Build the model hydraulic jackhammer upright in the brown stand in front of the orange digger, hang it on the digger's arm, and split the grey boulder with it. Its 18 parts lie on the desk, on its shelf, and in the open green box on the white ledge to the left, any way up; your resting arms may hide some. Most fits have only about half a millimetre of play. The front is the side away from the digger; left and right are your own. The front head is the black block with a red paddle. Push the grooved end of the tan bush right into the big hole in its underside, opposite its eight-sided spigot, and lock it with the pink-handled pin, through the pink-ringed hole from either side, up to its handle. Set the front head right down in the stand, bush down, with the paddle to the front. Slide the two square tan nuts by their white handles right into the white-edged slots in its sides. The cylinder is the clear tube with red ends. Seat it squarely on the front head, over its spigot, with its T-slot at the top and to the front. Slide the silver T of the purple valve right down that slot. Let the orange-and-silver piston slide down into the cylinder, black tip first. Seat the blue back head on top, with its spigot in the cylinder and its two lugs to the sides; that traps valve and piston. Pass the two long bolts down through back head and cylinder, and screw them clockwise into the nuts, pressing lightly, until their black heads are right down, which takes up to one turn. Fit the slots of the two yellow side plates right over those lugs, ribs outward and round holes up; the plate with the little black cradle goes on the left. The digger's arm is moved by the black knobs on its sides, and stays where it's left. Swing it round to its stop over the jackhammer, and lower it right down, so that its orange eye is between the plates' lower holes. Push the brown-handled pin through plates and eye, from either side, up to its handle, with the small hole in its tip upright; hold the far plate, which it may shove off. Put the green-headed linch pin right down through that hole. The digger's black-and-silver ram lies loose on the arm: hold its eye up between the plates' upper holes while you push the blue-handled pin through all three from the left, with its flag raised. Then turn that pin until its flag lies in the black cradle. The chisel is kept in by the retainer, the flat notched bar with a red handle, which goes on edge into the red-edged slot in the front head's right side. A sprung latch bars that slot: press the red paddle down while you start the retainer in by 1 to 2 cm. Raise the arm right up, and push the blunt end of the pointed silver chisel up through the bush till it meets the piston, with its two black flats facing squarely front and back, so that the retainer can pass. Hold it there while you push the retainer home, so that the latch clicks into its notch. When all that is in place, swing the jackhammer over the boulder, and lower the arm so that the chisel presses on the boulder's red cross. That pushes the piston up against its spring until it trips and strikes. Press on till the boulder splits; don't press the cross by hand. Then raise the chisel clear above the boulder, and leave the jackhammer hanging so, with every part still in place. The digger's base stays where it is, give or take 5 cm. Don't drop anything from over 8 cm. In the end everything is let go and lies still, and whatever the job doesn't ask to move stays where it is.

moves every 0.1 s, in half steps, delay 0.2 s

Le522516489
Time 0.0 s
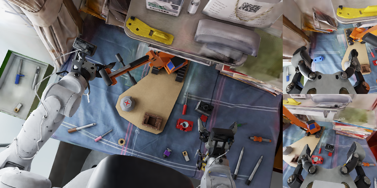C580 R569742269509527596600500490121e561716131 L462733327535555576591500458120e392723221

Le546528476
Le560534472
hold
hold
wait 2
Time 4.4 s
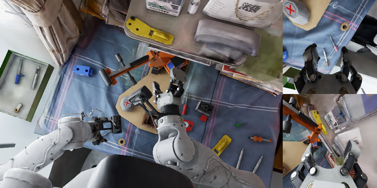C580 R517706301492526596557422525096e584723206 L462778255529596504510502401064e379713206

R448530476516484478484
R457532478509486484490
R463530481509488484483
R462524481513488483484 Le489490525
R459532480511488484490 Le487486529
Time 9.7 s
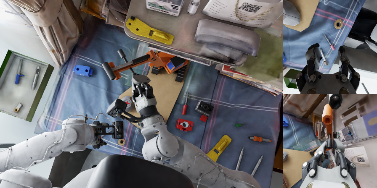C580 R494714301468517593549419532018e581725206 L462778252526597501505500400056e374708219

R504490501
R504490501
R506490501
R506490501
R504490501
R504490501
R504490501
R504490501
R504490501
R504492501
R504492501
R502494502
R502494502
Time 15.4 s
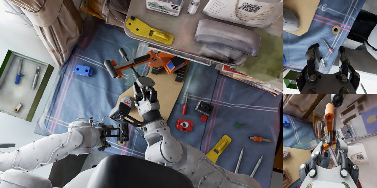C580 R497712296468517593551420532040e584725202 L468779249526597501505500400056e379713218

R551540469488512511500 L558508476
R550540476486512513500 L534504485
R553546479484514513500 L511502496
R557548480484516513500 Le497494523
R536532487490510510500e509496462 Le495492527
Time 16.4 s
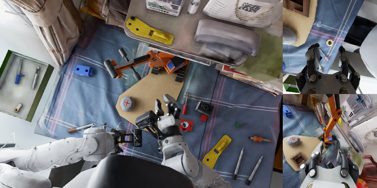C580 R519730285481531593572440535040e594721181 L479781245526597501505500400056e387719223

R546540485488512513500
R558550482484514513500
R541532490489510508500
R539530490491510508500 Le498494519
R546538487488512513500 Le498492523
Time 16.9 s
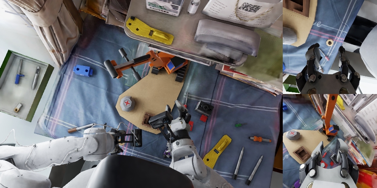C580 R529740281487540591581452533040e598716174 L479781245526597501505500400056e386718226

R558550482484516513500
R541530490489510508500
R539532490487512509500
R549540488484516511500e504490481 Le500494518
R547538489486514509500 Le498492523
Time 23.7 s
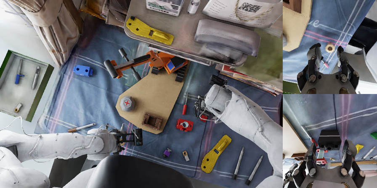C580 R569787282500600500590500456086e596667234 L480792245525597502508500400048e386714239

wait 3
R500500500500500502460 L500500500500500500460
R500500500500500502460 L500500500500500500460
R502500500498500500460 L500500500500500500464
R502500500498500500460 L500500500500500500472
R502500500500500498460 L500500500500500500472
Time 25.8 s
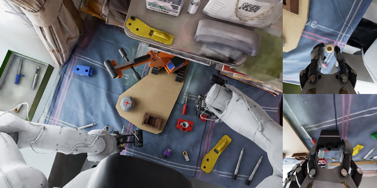C580 R569787282499600500590501456068e596667234 L480792243526597501508499400028e390706254

L498500509e532458557
L498500509e535456554
L498500509e539456551
L498500509e542456549
L498500509e546456544
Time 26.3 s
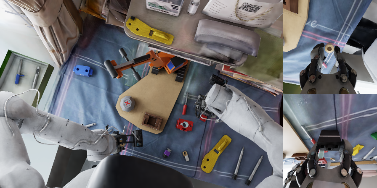C580 R569787282499600500590501456068e596667234 L480792243526597501508499400028e397696268

L498500509e547456542
L498500509e550456537
L498500509e554456534
L498500509e555456530
L498500509e558456525
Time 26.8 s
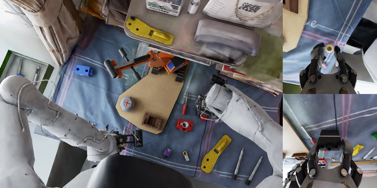C580 R569787282499600500590501456068e596667234 L480792243526597501508499400028e409685278

L498500509e560458523
L498500509
L498500509
L500500508
L499500506
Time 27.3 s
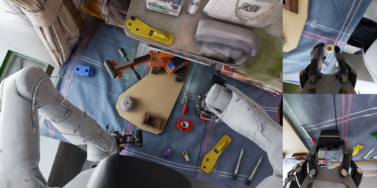C580 R569787282499600500590501456068e596667234 L480792243526597501507499400028e420677283

L499500504
L499500504
L501500504
L501500504
L501500504
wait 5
R498470500
R498440500
R486434511513492505490
R475446515524482509490
R467464511529478513490
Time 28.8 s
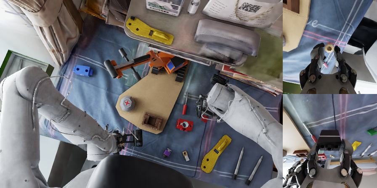C580 R569780282499600500590501457068e598663231 L480792244526597502507500400028e420677283

R465474511529478514490
R467480509529478514490
R467478509529478514490
R467478509529478514490 L500472500
R467480509529478513490 L500442500
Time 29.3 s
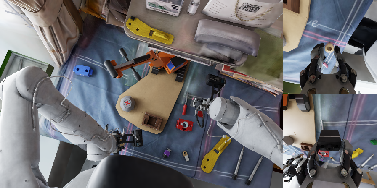C580 R562773285486596524596520478068e605659222 L480792244526597502507500400028e420676283

R469480508527478513490 L504428499498502488490
R469480508527478515490 L506430501498504480490
R469478508529478514490 L502452502496506472490
R469480506529478513490 L504470501495508464490
R466482503527478513490 L497482505495506464490
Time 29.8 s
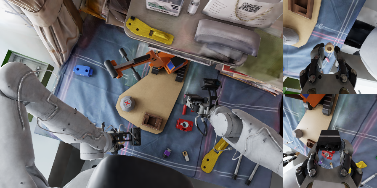C580 R554767287468584543594533505068e610660215 L481779246535594501506499400028e412668283

R467482500527478515490 L496482503495506464490
R467482497527478515490 L497482505495506464490
R468484492527480513490 L497482507495506464490
R465482491529480513490 L499482506495506464490
R465482489529478514490 L499484506495506464490
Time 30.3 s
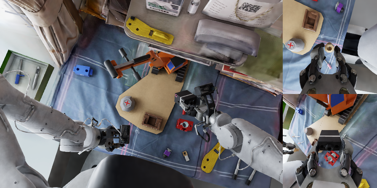C580 R545762287448566554586539534068e612664210 L482773248564576495498495400028e396665277

R464484485527478515490 L496484503495506464490
R466486482527478513490 L496484503495506464490
R463484477527478513490 L498486502495506464490
R462484475527478513490 L501486504494506462490
R460482473527478513490 L503482505494508462490
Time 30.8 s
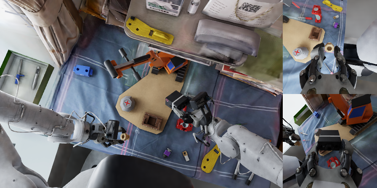C580 R536757283430544557571535560068e613668209 L483767250586550488489494401028e389668273

R458482476527478513490 L503482505495508464490
R458480476527478515490 L507476515495508464490
R458482474527478515490 L508472521494508462490
R460484475527478513490 L513462536497508464490
R463484477525480511490 L517458544496506468490
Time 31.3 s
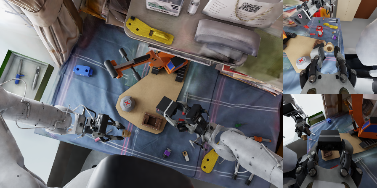C580 R526753275416521549553524581068e611674212 L484761254596518481481496402028e391677273

R473488487518486509490 L515466534498504478490
R477488488514488507490 L513470532498504482490
R480488490516488507490 L513466534496504480490
R480488490514490507490 L515468534496504482490
R482490493511492506490 L511474526497504486490
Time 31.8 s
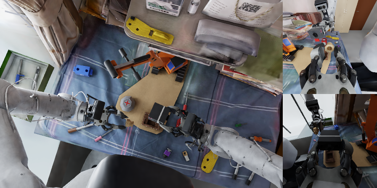C580 R519750270408506538539513591068e608679216 L487751264597495476476499403028e396682274

R485492495509494504490 L510478520498502488490e496516493
R492494500505496503490 L506488509499502494490e487516488
R489492498507494505490 L510494500
R487490496509494506490 L516494497498500498490
R485490495509494504490 L517492494
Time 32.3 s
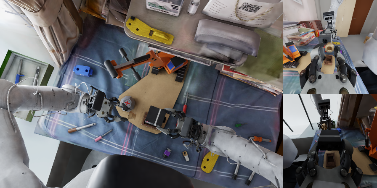C580 R516748268406500533533507594068e606682218 L489746271596486474474501403028e398684274

R487492495509494504490 L515492495497502496490
R487490496509494504490 L515492495e494512493
R487492495509494504490 L515492495e492514491
R487492496507494505490 L513492495497500496490
R492494500505496503490 L507494494
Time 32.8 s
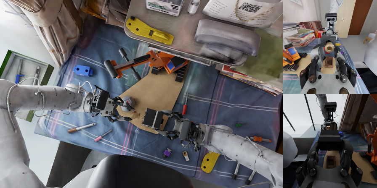C580 R513747265404495528528500596068e605683220 L493745271595485474474501404028e398685274

R496494503 L503498493
R499496504 L501498494
R499496504 L501498494
R496496503 L501498494
R496494503 L501498494
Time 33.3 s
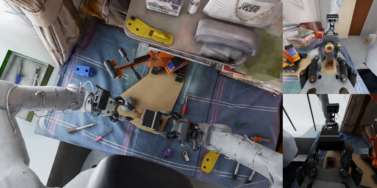C580 R513747265404493525526498597068e604684221 L494744271595484474474501403028e398686273

R496494503 L501498494
R496494503 L501498494
R496494503 L501498496
R496496503
R498496502
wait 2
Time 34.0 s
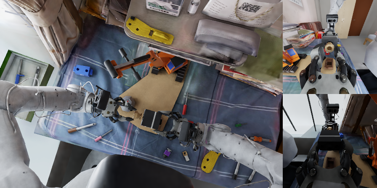C580 R512746265404492525525498597068e604684221 L494744270595483474474500404028e398686273

hold
L506500499
L509502496
L510502498
L510502498
L510500500
L508502498e493506493
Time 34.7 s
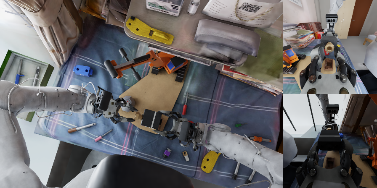C580 R512746265404492525525498597068e604684221 L496744270595483474473500404028e399687273

L506502499e491506494
hold
hold
hold
hold
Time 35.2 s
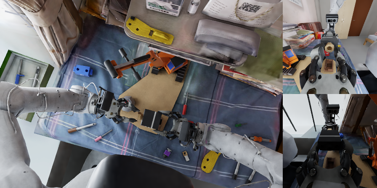C580 R512746265404492525525498597068e604684221 L497744269595483474473500404028e398688273

L504500499
L510500498500500502490
L514498497
L514498497
L512498498
L508498498
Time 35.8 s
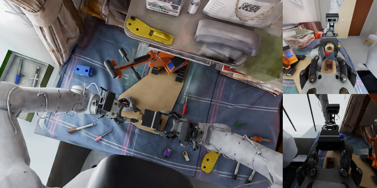C580 R512746265404492525525498597068e604684221 L499744269595484474474500404028e399688273

L504498499
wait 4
L502498500500500500516
L502498500500500500516
L502498498500500500514
L498502502
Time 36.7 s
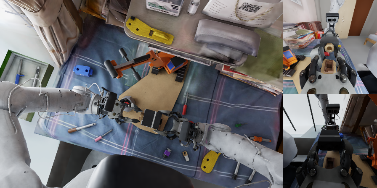C580 R512746265404492525526498597068e604684221 L500744269595484474473500404034e399688273

L497502505
L497502507
L497502505
L497502505
L497502505
L497502505
L497502505
L497502505
L497500505
L496500503
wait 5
Le522484516
Le543470530
L501502496e558466535
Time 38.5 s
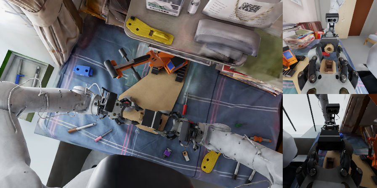C580 R512746265404492525525498597068e604684221 L500744269595483475474500403043e400688274

L499504494
L499504494
hold
hold
hold
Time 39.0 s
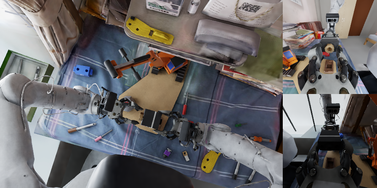C580 R512746265404492525525498597068e604684221 L500744269595484474474500403043e407683278

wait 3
L473506507
L444512513500500502500
L436532505497492517500
L443542491496484529500e430478475
L453538481495482534500e427470472
L462532481494480532500
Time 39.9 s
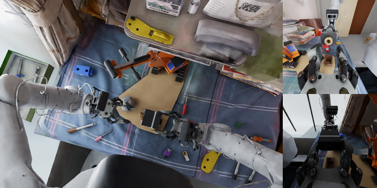C580 R512746265404492525525498597068e604684221 L491748270597491477477497403043e402681277

R507496503505508513490 L465532478494482532500
R511492506511518526490 L463534477494482532500
R515498505512522530490 L463534479494482532500
R515498503510520531490 L465534477494482532500
R515498505510520531490 L465534477494482532500
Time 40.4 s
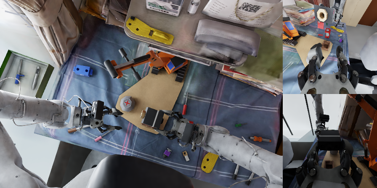C580 R514744266408479532533496594068e603690220 L481758265598520493495489401043e388673271

R515498505512522530490e480570469 L463534477492482532500
R515498505512522530490e476574464 L463534477492482532500
R517496505513522532490 L465534477494482532500
R509502502506512519490 L465534477494482532496
R504506501501506506490 L465534477494482532500
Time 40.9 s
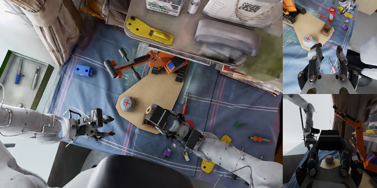C580 R518742268424451543551497586068e598705215 L472768259587548507516486402043e380668266

Re503512475 L464536475494482532500
Re504514471 L464536473494482532500
R506502499 L463536471492482532500
R504502499 L465536468492484532500
L470534473493486528500
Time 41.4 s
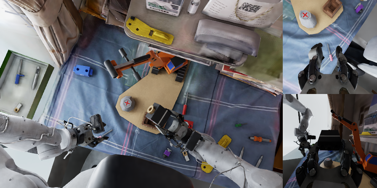C580 R518742268429446545554498584068e596712208 L462778255567572518536490407040e379668264

Re502510479 L477528476495488524500
Re503512473 L482522479496490519500
R504502499 L491512486496494511500
L492510489496496509500
L490512492498494509500
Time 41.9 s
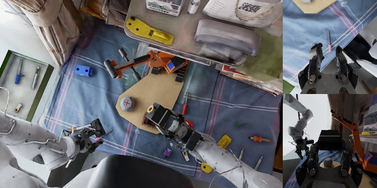C580 R518742268429446545554498584068e596713205 L455785250547586521548495412040e381672266

L492512491498494509500
Re500510480 L492510489498496509500
Re499512476 L492510491498496509500
R504500501 L492510489498496509500
L492510491498496509500
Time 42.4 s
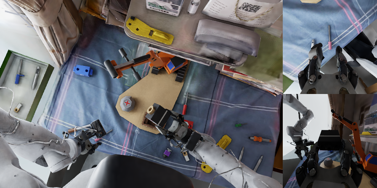C580 R518742268429446544554498584068e596714203 L452788248539590522552498415040e383674267

L497506495
L501502496
Le493504493
hold
hold
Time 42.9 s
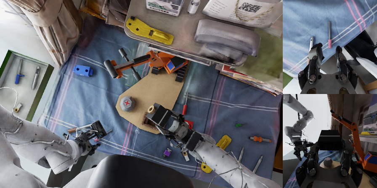C580 R518742268429446545555498584068e596715202 L451790247534592522554500416040e384676268

hold
hold
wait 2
L500512500500500500488
L500520500500500500488
L500522500500500500492
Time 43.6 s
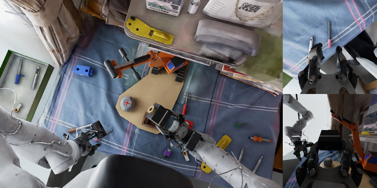C580 R518742268429446545555498584068e596715202 L451790247534592521554500416038e384677267

L502518500
L502514500
L500514500
L500514500
L500516500
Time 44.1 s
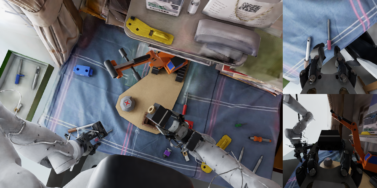C580 R518742268429446545555498584068e596715202 L451794247534592521554499416028e385680267

L500512500e494512493
L500506500e492506491
hold
hold
hold
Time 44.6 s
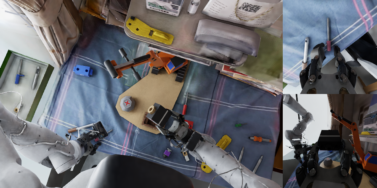C580 R518742268429446545555498584068e596715202 L451797247534592521554499416028e385682266

hold
L498500502500500500472
L500500502500500500472
L500500502500500500484
L500500502502500500490
L500500502502500500490
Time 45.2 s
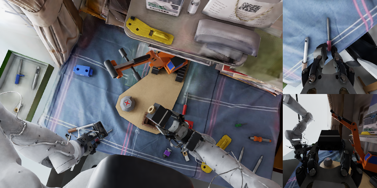C580 R518742268429446545555498584068e596715202 L451797247534592521554499416011e385682266

L500500500500500500490
hold
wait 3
L508470500499500496490
L515440501499502494490
L542450504496506480490
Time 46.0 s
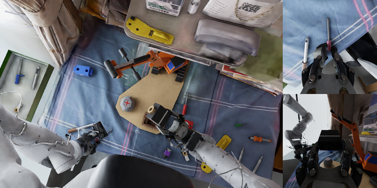C580 R518742268429446545555498584068e596715202 L451796247534591521554499416011e384682266

L566474505494508471490
L546492507498506478490
L550494504498506478490
L563494500494508471490
L549494502496506478490
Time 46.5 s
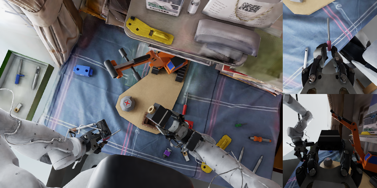C580 R518742268429446545555498584068e596715202 L462788247551585516549487414011e382677266

L546496505496506478490
L566492501492508471490
L548496505496506478490
L549496502496506478490
L564494501494508471490
